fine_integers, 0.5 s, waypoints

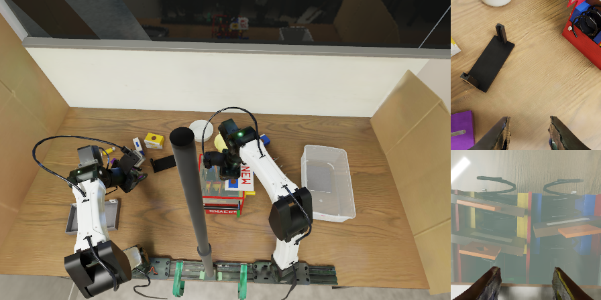R 306 -31 193, -1 28 -96, 100 2 0, 38. L 282 261 217, 52 -46 -72, -64 -77 3, 29. Camera -112 -36 1008, 54 0 -84, 3 -100 2
30610,-3070,19251,-20388,-20886,-2912,3827,28157,26064,21675,25231,-8948,10087,2942

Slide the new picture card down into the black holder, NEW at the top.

30810,-2558,20340,-20410,-20884,-2974,3926,28136,26053,21659,25223,-8955,10102,2954
